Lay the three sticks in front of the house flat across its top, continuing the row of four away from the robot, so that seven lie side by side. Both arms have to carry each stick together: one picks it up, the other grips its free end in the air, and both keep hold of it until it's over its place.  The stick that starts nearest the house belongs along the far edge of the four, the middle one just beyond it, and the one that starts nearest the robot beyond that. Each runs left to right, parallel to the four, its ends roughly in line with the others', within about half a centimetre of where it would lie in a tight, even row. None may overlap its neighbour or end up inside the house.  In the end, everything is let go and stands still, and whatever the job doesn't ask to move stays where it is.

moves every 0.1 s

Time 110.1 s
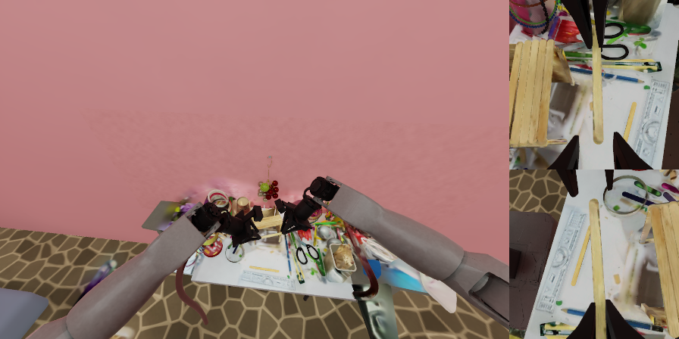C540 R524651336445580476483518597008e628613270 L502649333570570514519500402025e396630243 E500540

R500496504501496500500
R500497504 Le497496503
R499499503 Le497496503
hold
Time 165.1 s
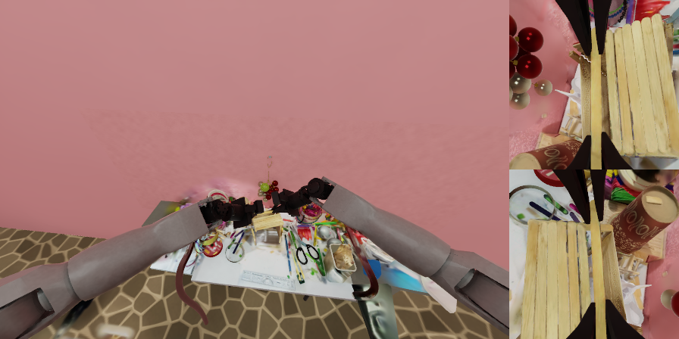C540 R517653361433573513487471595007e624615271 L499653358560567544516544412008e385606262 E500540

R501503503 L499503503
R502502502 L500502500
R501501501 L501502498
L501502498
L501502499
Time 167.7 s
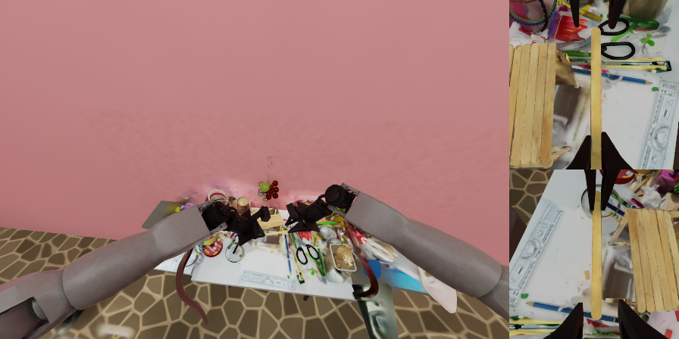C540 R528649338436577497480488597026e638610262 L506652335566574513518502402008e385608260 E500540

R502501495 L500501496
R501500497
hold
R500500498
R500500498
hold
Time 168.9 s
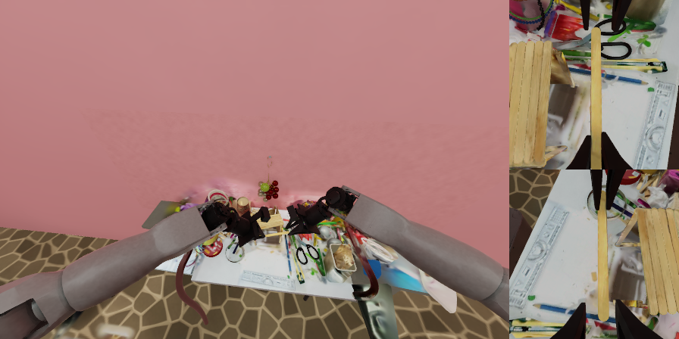C540 R528651336435576495480490598022e638611260 L506653334567574512519499402008e385609259 E500540

R495507499500500503500
R496504501
R496506500
R495505501
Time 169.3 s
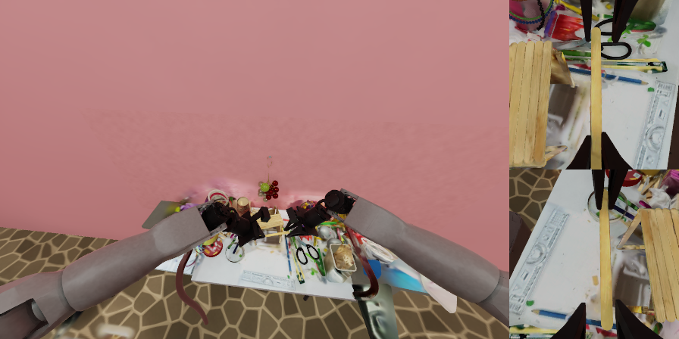C540 R527653336433574494481490598022e637612260 L506653334567574512519499402008e385609259 E500540

R494504501
R496503501
R499502501
hold
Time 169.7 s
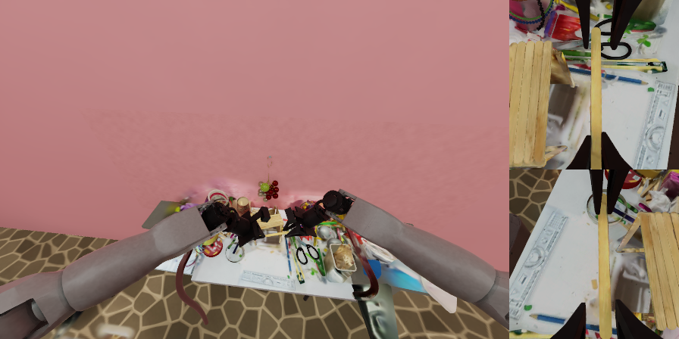C540 R526653336433574494481490598022e637613260 L506653334567574512519499402008e385609259 E500540

hold
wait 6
R499499502
R498498503
R499497503500500500486
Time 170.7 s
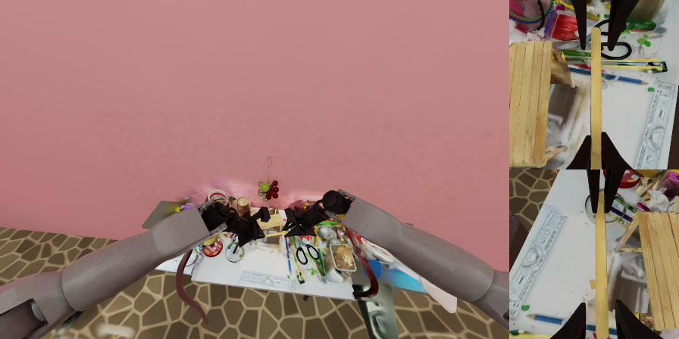C540 R526654336433574495481490598022e636613260 L506653334567574512519499402008e385609259 E500540

R499498501500500500486
hold
hold
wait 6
L500500500500500500508
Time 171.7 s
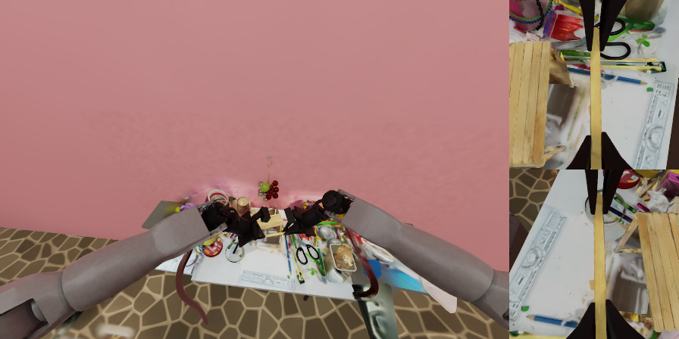C540 R525654336433574494481490598008e636613260 L506653333567574512519499402009e385609259 E500540

L500500500500500500508
L499502500500500500505
L499504500
L499504499500501500493
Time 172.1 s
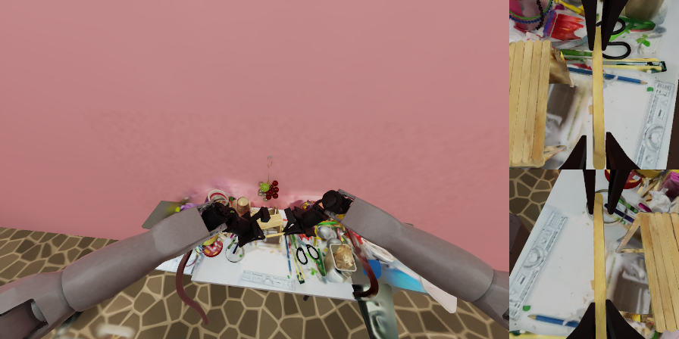C540 R525654336433574494481490598008e636613260 L506653333567574512519499402012e385609259 E500540

L500503499500501500493
hold
hold
hold
hold
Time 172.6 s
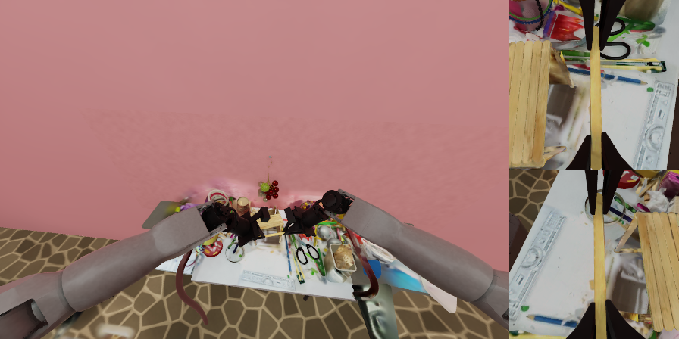C540 R525654337433574495481490598008e636613260 L506653333567573512518499402008e385609259 E500540

hold
hold
hold
hold
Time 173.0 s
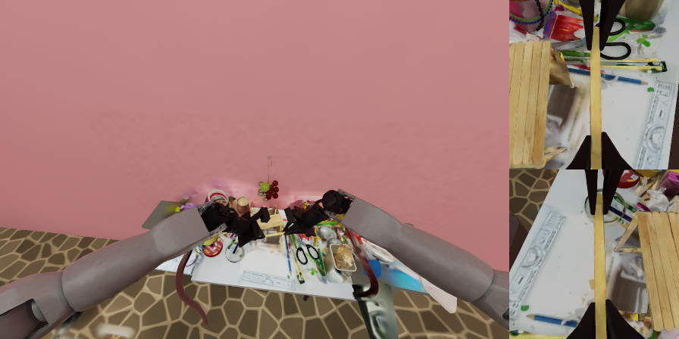C540 R526654337433574495481490598008e636613261 L506653334567573512518499402008e385609259 E500540

R497499510503500500500 L496500510503500501500
R493499521506500500500 L492500520506500501500
R488497532509500500500 L488499531509500500500
R487497534510500500500 L487498535510500500500
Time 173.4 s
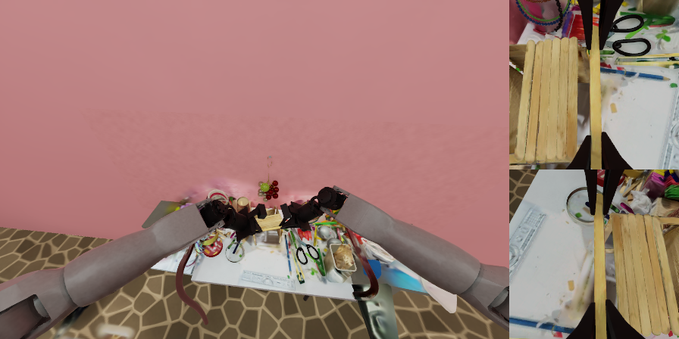C540 R522654345433574501481482597008e632614264 L503653342567572518518509402008e385608260 E500540

R491496525508500501500 L490498525507500500500
R492497521506500501500 L493499520505500500500
R495500520506500500500 L494500519505500500500
R495500520506501500500 L493501520505499500500
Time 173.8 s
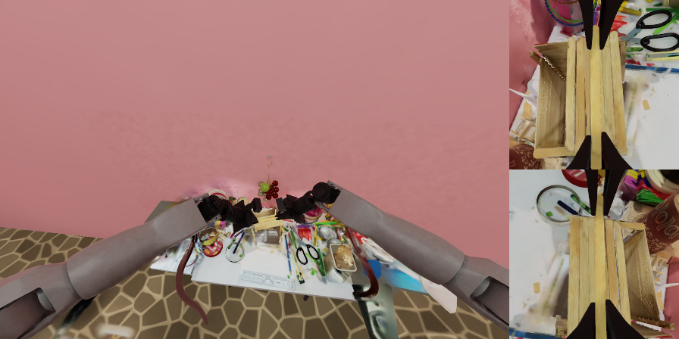C540 R520653352433574507481475595008e628615268 L501653349567570524517516403008e385607262 E500540

R495499517505501500500 L494500516504499500500
R497499510503500500500 L497499509
R500501509503500500500 L499501508502500500500
R500503508 L500502508
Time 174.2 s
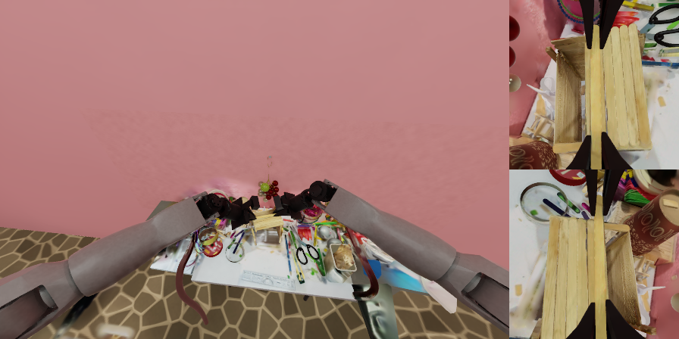C540 R518654357433573510482470594008e626615270 L499654354567569527518520404008e386607262 E500540

R501504509502500500500 L500504508502500501500
R501503509 L500504508
R501503508503500500500 L500503507
R502503509 L500503507502500500500
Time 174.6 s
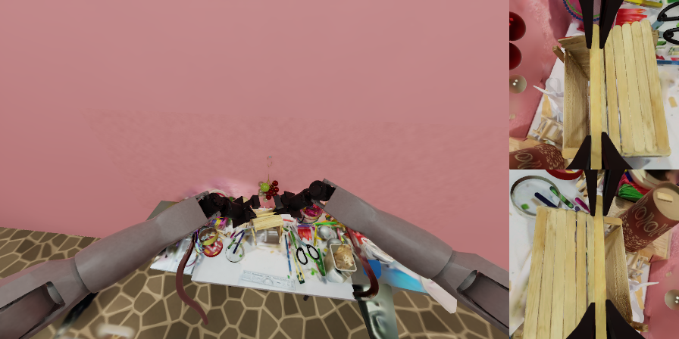C540 R518655360433573512482468593008e625615271 L499655357567569528517522404008e387607264 E500540

R501503507 L500503506
R501502504 L501502502
R501500502
hold
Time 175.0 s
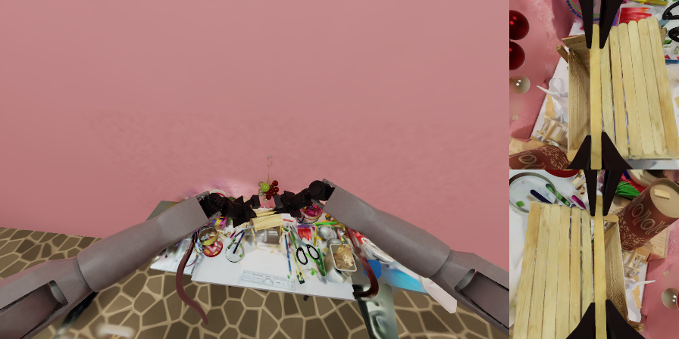C540 R518656361433573512482467593008e624615271 L499656358567569529517524404008e388608264 E500540

hold
hold
R501500501501500500513
R501500501501500500513
R500500501500500500508
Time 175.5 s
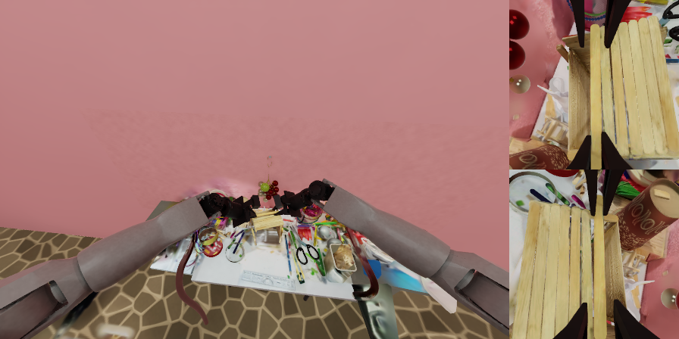C540 R518655361433573513481467593020e624615271 L499656358566569529517524404008e388608264 E500540

hold
hold
hold
R503497499
R504492499
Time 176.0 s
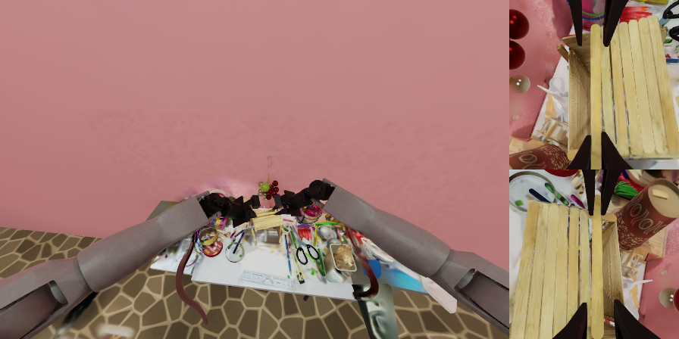C540 R519655361433573513481467592020e625615271 L499656358566569529517524404008e388608264 E500540

R511490499 L500499500496500498500
R515488500 L500499501493500497500
R516489501 L499500503493499498500
R513492501 L500497504495499498500
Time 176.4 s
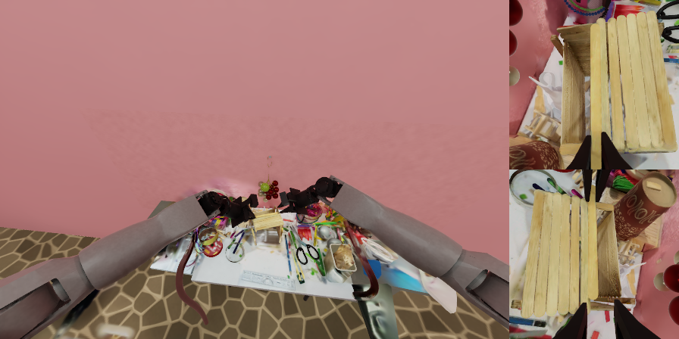C540 R524652362433573513482467593020e628613270 L498657358568570523518515403008e388608265 E500540

R509494499 L502495503496500498500
R505496499 L501497502
R501498499 L500497503493500498500
L501497502487500496500
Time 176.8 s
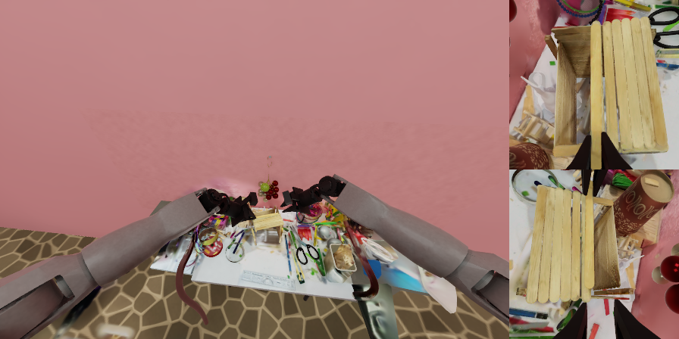C540 R526651362433573513482467593020e629612269 L498658357570570515518504402008e389608266 E500540

R499498499 L502498507492499497500
R499499499 L505500508
R499499499 L506503504
L507504503
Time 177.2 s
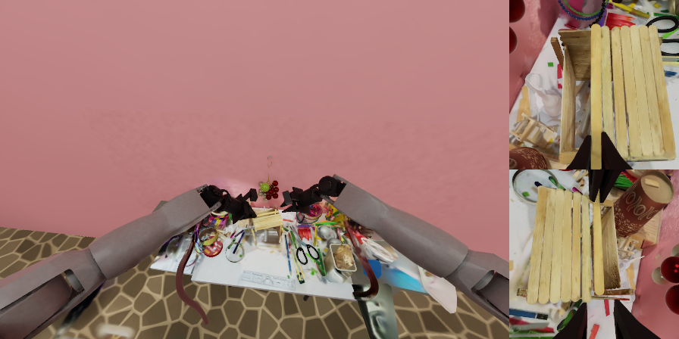C540 R526651361433573513482467593020e629612269 L499658359571569513519499402008e392609268 E500540

L504503503
L502501501
hold
hold
hold
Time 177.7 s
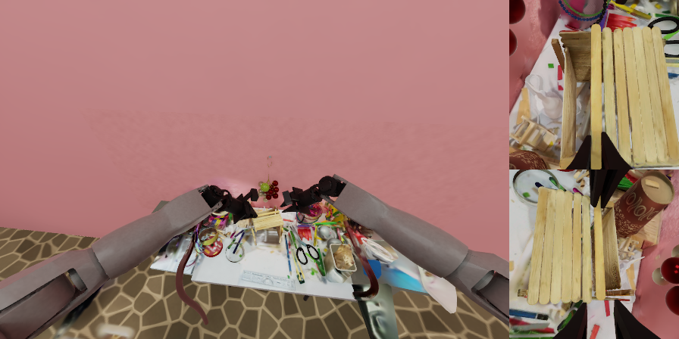C540 R526651361433573513482467593020e629612269 L500658359571569513519499402008e393609269 E500540

L500499501500501500509
L499499501500501500509
L499500500500500500506
hold
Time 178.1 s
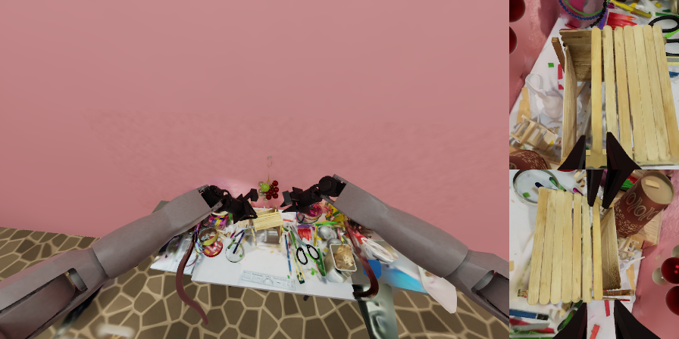C540 R526651361433573513482467593020e630612269 L500658359571569513519499402015e393609269 E500540

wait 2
R504496492496502499500 L499495500
R509492485491503498500 L500490500
R515489478486504497500 L506492503502500501485
R518489477485505496500 L510495506503500502485
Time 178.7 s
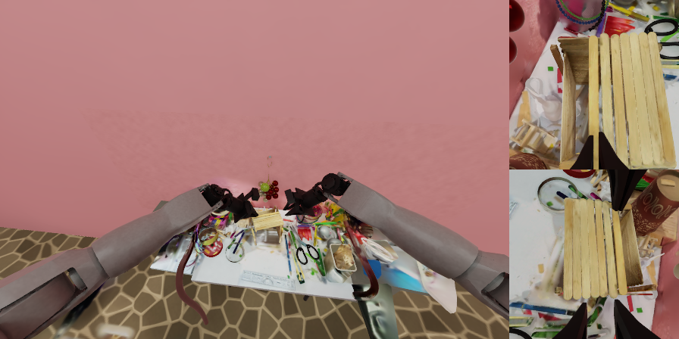C540 R529647354435576504484482597020e632610268 L501657360570570513518500402002e393609269 E500540

R513492486491503497500 L507498505502499503500
R510493489493502497540 L511499504502500503500
R510494486491503497540 L511502504503500503500
R508494486491503498540 L512501505503500503500
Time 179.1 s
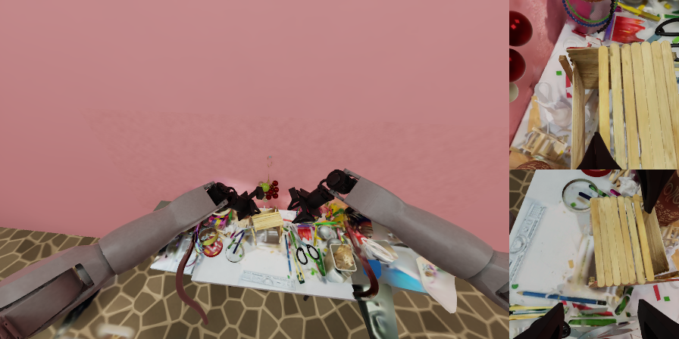C540 R533644348438578496487495599060e635608267 L504656362568572517519505402000e395609271 E500540

R509496490493502498536 L511500504502500503500
R507498495496502498524 L507499503
R503499498499501499509 L506499504502499501500
L505501504502499502500
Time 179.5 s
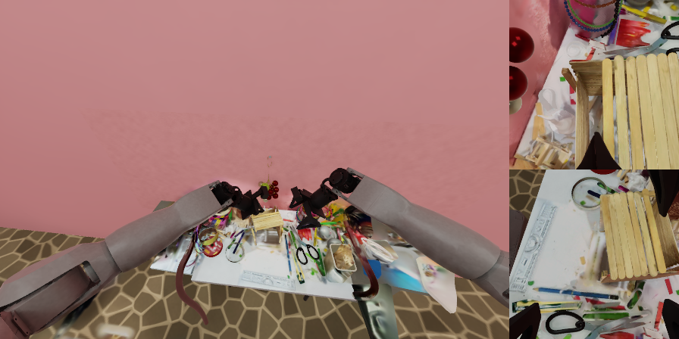C540 R535643346439579493488500599090e637607267 L507656363566573518519507402000e397609273 E500540

L507502503502500503500
L509501502
L508499504502499502500
L507500505502499502500
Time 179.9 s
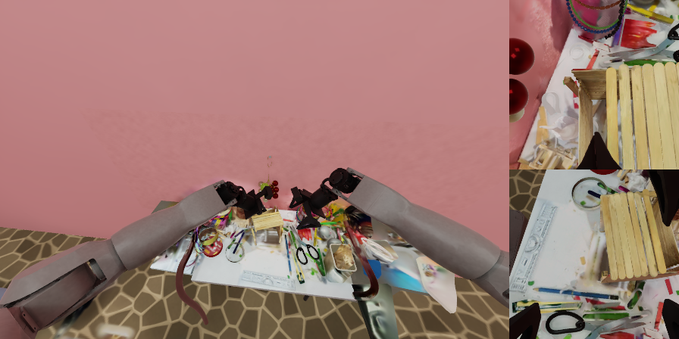C540 R534643346439579493488500599090e637606267 L510657364563574521520511403000e399609275 E500540

L504501502
L503500500
L500501500
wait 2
L499505500
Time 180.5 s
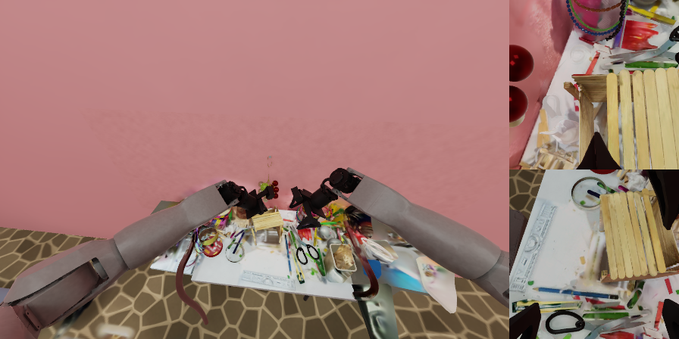C540 R535643346439579493488500599090e637606267 L511657365563575521519511403000e400610275 E500540

L498509500
L498510500
L499509499
L501507498
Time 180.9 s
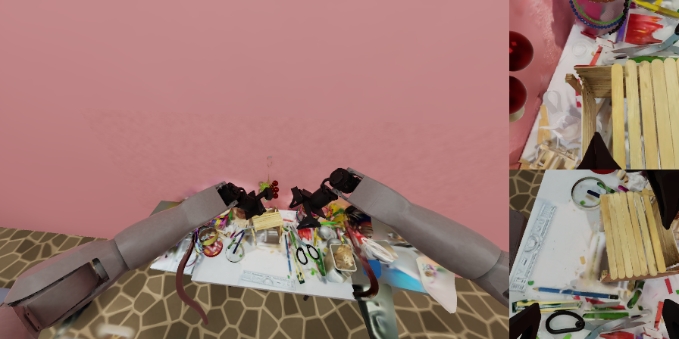C540 R535643346439579493489500599090e637606267 L509659365562575522520512403000e400610275 E500540

L502504495
L503502493
L502501493
L501501494
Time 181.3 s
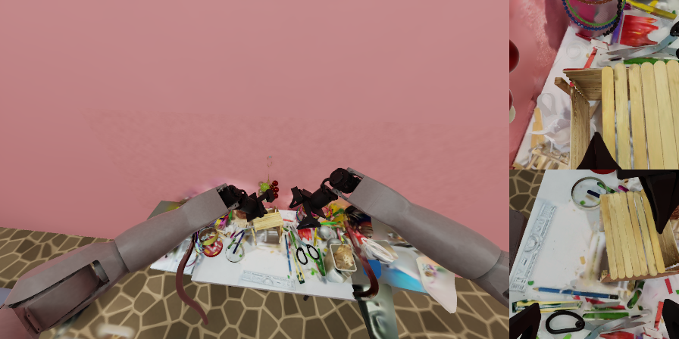C540 R535643346439579493489500599090e637606267 L511660363563575521519512403000e400611274 E500540

L500501497
L499502499
L499501499
hold
L499499501
L498497503
L497484502
L496473500
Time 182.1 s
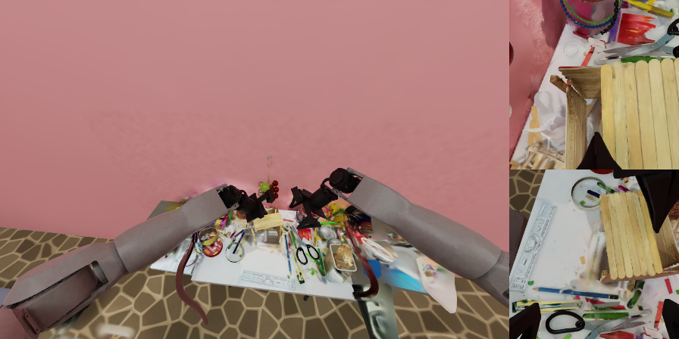C540 R535643346439579493489500599090e637606267 L510659362562575521519511402000e399610274 E500540

L487472490499501500500
L479478482498502500500
L481492486
L480496485497501501540
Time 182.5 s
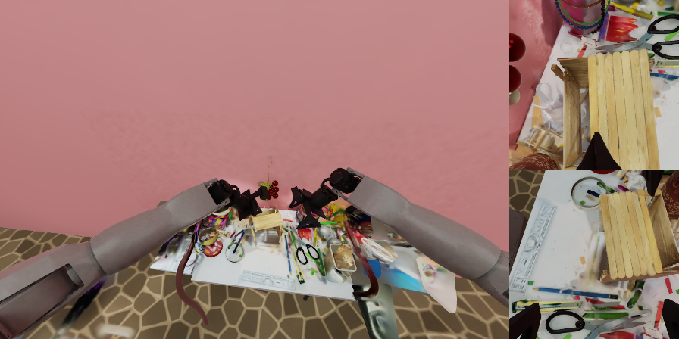C540 R535643346439579493489500599090e637606267 L504650358562576518517509402005e392605271 E500540

L479493478496502501540
L481489472495503500535
L481494484497501501515
L483496489498501501540
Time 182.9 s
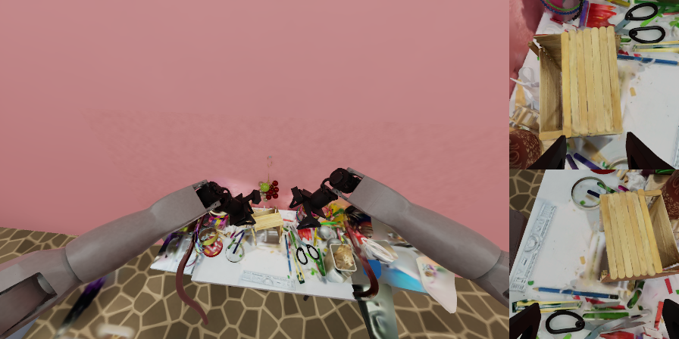C540 R535643346439579493489500599090e637606267 L496648349562578513515504401051e385602266 E500540

L487494487498501501540
L490493486498501500532
L491494489498501500513
L491496492498501500505
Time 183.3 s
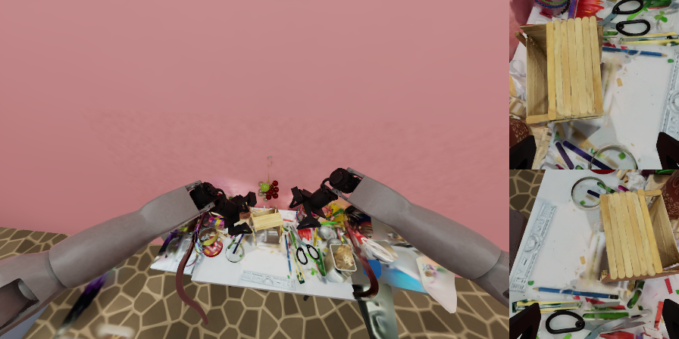C540 R535643346439579493489500599090e637606267 L493646344562578509513502401088e381599264 E500540

L493497494
L495496494
L495496494499501500500
L495497494
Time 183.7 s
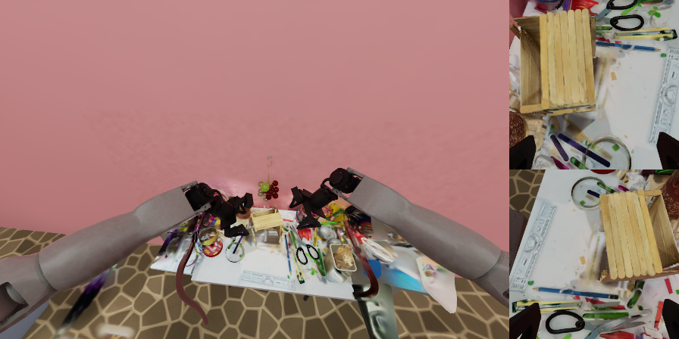C540 R535643346439579493489500599090e637606267 L491646342561579508512501401089e379598262 E500540

L495497495499501500500
L497497497
L499498499
hold
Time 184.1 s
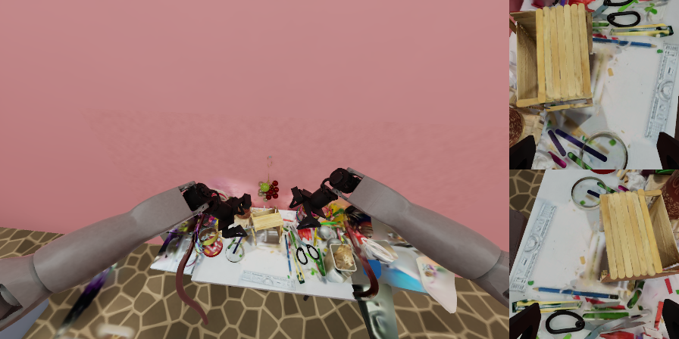C540 R535643346439579493489500599090e637606267 L489646341561579507512500401089e378597261 E500540

hold
L501498500
L501498500
hold
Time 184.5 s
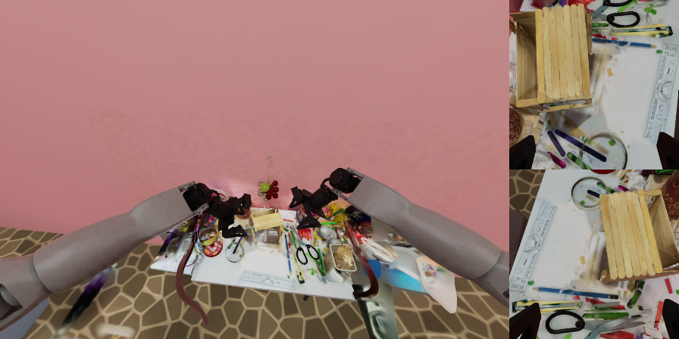C540 R535643346439579493489500599090e637606267 L489646341561579507512500401089e378597261 E500540

hold
hold
hold
hold
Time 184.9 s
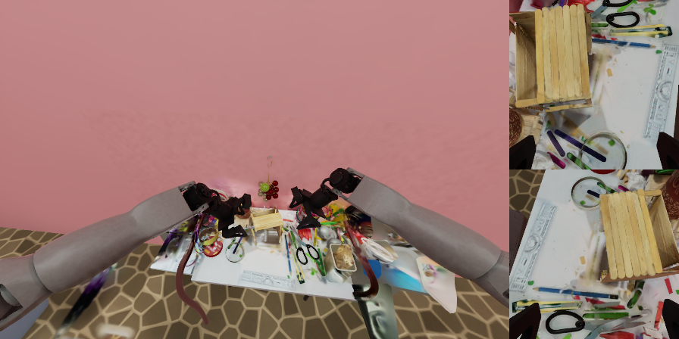C540 R535643346439579493489500599090e637606267 L489646341561579507512500401089e378597261 E500540

hold
hold
hold
hold
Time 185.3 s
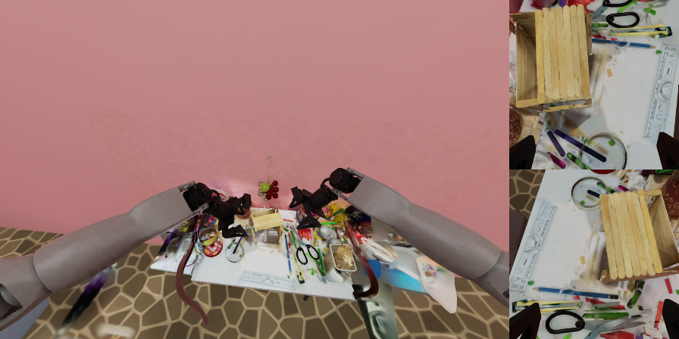C540 R535643346439579493489500599090e637606267 L489645341561579507511500401089e378597261 E500540

done
